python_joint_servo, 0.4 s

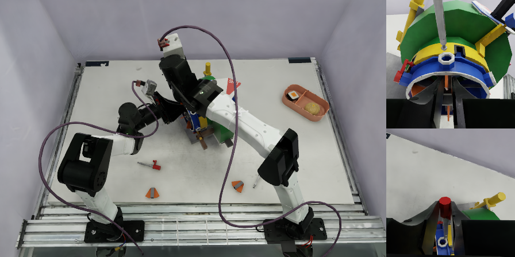R joints 50 120 126 -27 36 4, 445 81 314, 93 20 -30, 25 -95 16, 16. L joints -15 100 42 68 45 -37, 382 65 199, 50 -86 12, -78 -38 50, 11. Camera -165 18 971, 51 2 -86, -1 -100 -2
right.servo_j([0.869, 2.102, 2.203, -0.472, 0.627, 0.074])
right.gripper.move(0.016)
left.servo_j([-0.265, 1.753, 0.738, 1.181, 0.781, -0.641])
left.gripper.move(0.011)

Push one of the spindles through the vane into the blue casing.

right.servo_j([0.871, 2.053, 2.118, -0.383, 0.605, 0.056])
right.gripper.move(0.000)
left.gripper.move(0.000)
